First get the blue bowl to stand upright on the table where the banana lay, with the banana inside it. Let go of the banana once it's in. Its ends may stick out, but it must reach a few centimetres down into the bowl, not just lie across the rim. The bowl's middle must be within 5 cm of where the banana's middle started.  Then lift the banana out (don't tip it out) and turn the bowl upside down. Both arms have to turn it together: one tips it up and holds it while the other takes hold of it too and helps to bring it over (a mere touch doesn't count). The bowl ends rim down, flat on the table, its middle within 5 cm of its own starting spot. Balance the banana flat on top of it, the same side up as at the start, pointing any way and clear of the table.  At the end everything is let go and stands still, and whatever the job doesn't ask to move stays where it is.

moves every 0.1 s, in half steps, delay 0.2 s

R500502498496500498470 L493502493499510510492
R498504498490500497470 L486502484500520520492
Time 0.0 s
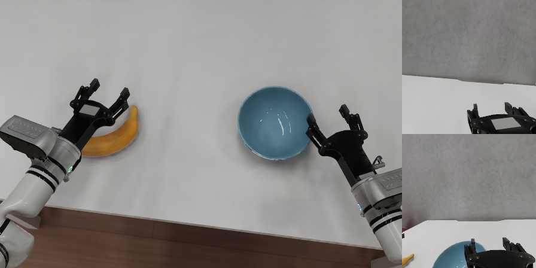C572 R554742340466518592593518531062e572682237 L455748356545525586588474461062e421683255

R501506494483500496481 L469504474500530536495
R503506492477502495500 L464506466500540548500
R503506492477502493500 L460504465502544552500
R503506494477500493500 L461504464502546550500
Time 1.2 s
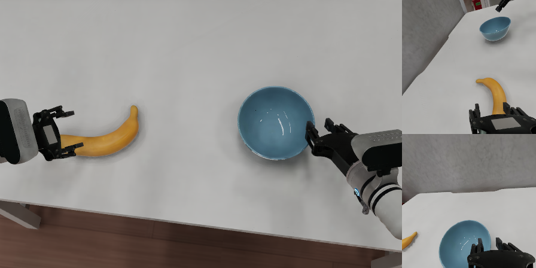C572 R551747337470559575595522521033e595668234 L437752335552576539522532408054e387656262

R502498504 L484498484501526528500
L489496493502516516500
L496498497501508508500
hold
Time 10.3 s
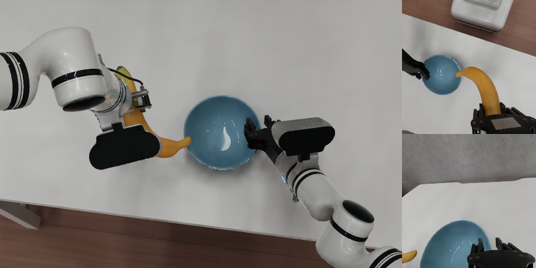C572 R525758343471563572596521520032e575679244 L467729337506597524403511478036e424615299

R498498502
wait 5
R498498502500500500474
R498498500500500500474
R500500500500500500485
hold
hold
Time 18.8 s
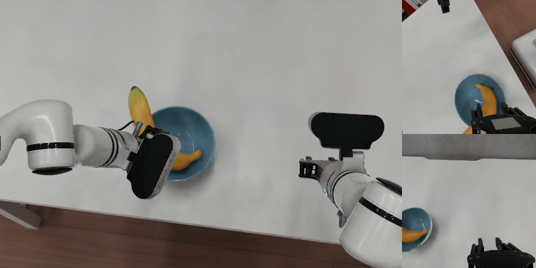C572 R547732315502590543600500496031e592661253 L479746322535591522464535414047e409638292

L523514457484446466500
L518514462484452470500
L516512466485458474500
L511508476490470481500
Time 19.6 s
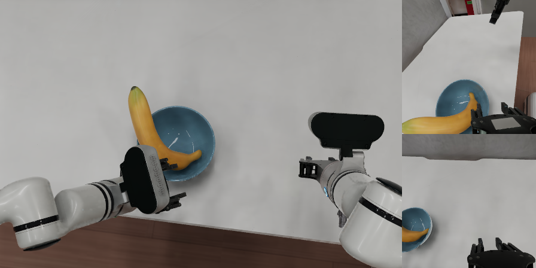C572 R547732315502590543600500496031e592661253 L486749311550580533529521407047e397666266

hold
hold
L509512505500500500485
L515524510498502500485
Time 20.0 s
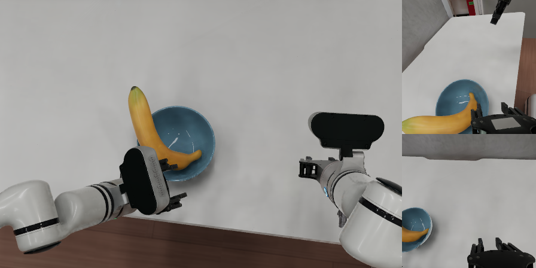C572 R547732315502590543600500496031e592661253 L486749311550580534530521407047e397667265

L524536517500502500490
L529542521
L524534511500502502500
L515520508
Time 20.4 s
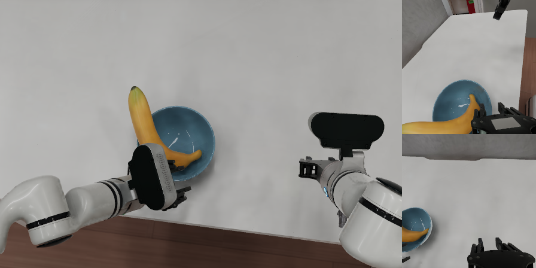C572 R547732315502590543600500496031e592661253 L489755313550580533529521407032e401669266

L509508505
L504502502
hold
hold
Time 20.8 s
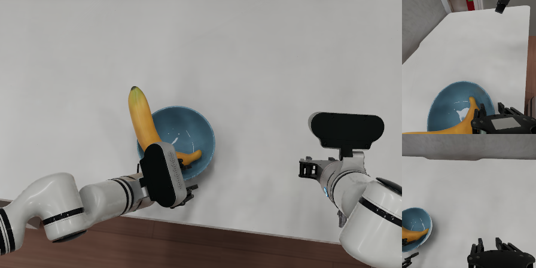C572 R547732315502590543600500496031e592661253 L492759315550580533529521407032e405671267

L502500500500500500474
L502500500500500500474
L500500500500500500485
hold
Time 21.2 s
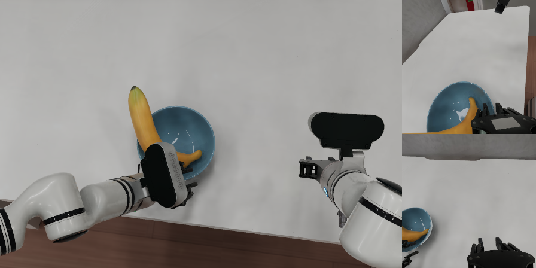C572 R547732315502590543600500496031e592661253 L492759315550580533529521406014e405671267

hold
hold
L498500502500500500506
hold
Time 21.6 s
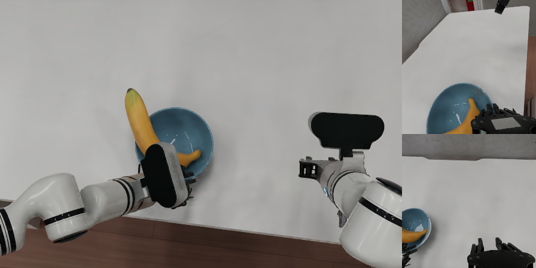C572 R547732315502590543600500496031e592661253 L492759314550580533529521406006e405671267

hold
hold
L495492505498494500490
L493484507498488502494
L484472516498472502495
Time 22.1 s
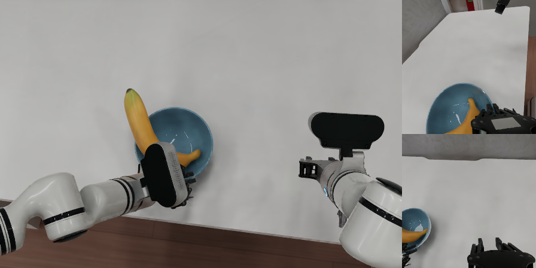C572 R547732315502590543600500496031e592661253 L492758315549581533530520407006e406672266

L478464521496460500495
L462476533498448500495
L449490546500438500495
L441502545498434500495
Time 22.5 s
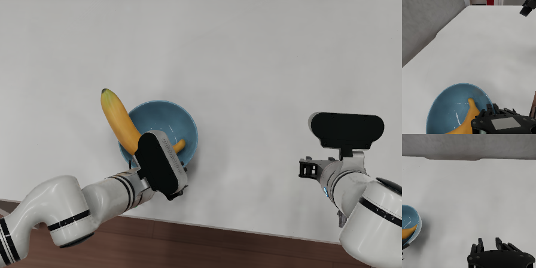C572 R547732315502590543600500496031e592661253 L486753321537582545554520419006e408676262

L443504547498434500495
L440502554502438504495
L426496571507438509495e533450607
L431498567507444509495e551482554
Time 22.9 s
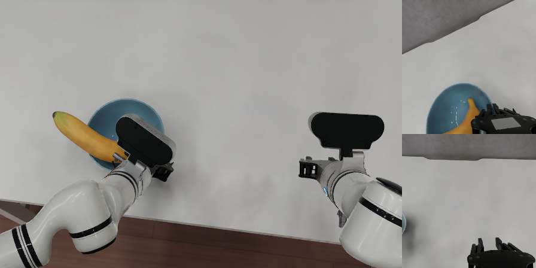C572 R547732315502590543600500496031e592661253 L476754328517583553585515449006e414678263

L455508544504452503495
L479518523502466502495
L487524512504478502495
L497518504504488502495e526492519
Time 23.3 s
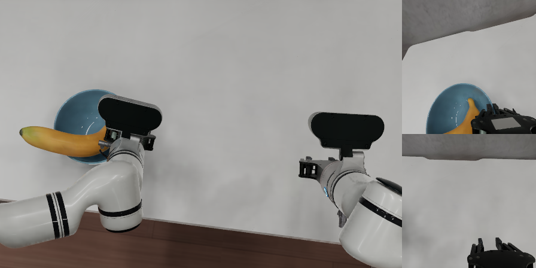C572 R547732315502590543600500496031e592661253 L464755339492581558597520486006e422673275

L500510504502494502495
L504502503
hold
hold
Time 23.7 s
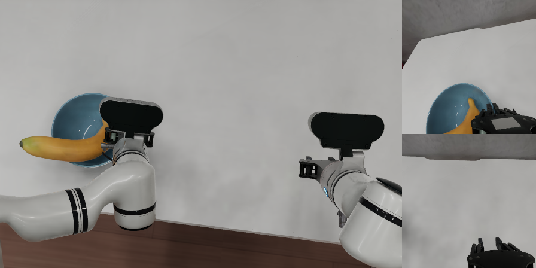C572 R547732315502590543600500496031e592661253 L462759340486580558598521495006e427672278

hold
L502500502500500500531
L502500502500500500531
L502500500500502500523
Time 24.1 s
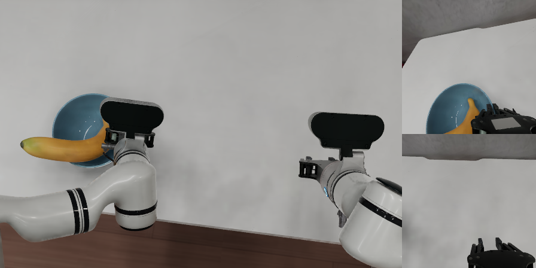C572 R547732315502590543600500496031e592661253 L462759340485580558598521496012e427673278

L502500498500502500506
hold
hold
L496502498
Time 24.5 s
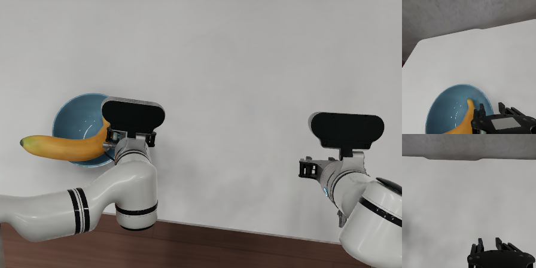C572 R547732315502590543600500496031e592661253 L463759340486580558598521495035e427672278

hold
hold
L501484488
L503466475498504500500
L496456468492516501500e455462528
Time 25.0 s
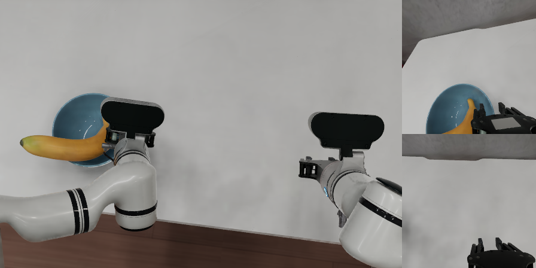C572 R547732315502590543600500496031e592661253 L463757339486580558598521495035e425671279

L486454467486528502500e434442538
L470458485484542504500
L465472494482550502500
L455480495480550502500
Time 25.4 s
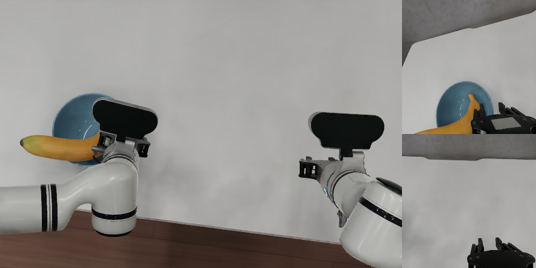C572 R547732315502590543600500496031e592661253 L462750333494584553595521477035e416664282

L453482496478550503500
L456478501480550502500
L457476507482550502500
L455476507480550504500
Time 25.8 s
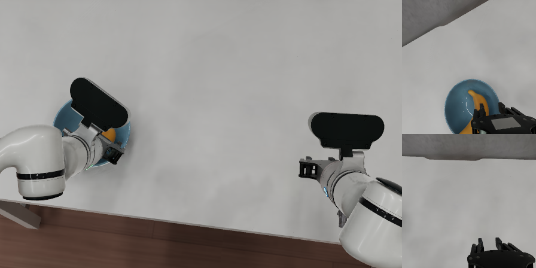C572 R547732315502590543600500496031e592661253 L454747330510592537577516439035e401646285

L453476512480548504500
L455476513482546502500e496482500
L454478505478546503500e502510500
L458482499478542503500
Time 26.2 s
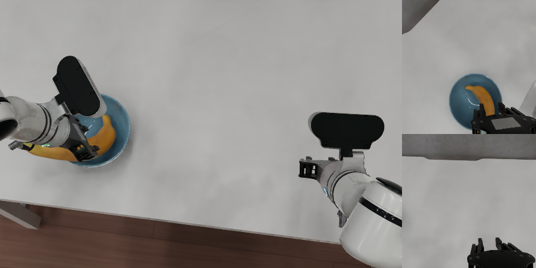C572 R547732315502590543600500496031e592661253 L446743329518597516546506411035e398631288

L467488496480534502500
L481492496486522502500
L492494501492512501500
L498496500496506500500
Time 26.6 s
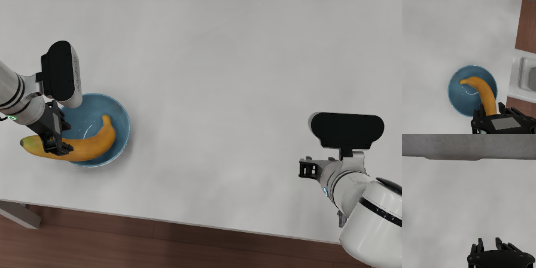C572 R547732315502590543600500496031e592661253 L437740328518598496515493401035e400633290

L504498500
L506500499
L504500500
L504498500
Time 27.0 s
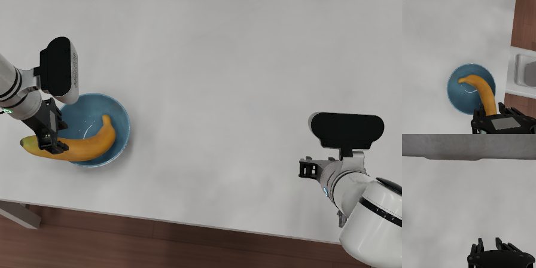C572 R547732315502590543600500496031e592661253 L436740328517598494512491401035e402634291

L504498500
L504498500
L504498500
L504498500
L504498500
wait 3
L502516498498498502519
L505530495495494507519
L507548491493492511511
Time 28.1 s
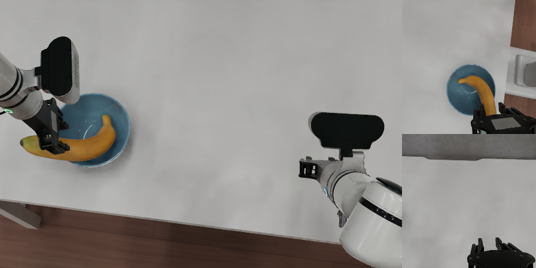C572 R547732315502590543600500496031e592661253 L436740328517598493512491401038e403635291

L509558491493492511500
L507552491497496506500
L505540495
L500526498
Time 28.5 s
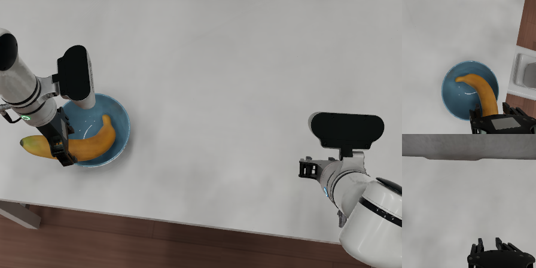C572 R547732315502590543600500496031e592661253 L438750326511599490518488402053e410640293

L498518496
L498510498
L498506498
L496504498
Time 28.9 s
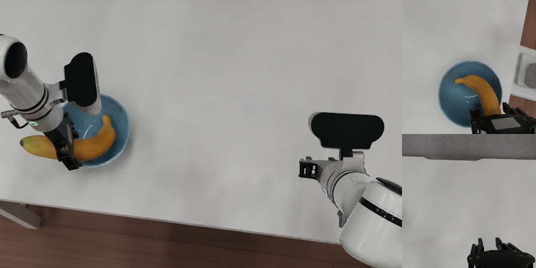C572 R547732315502590543600500496031e592661253 L439753326511599490519488403053e412643293

L496504498
L496504500
L496504500
hold
hold
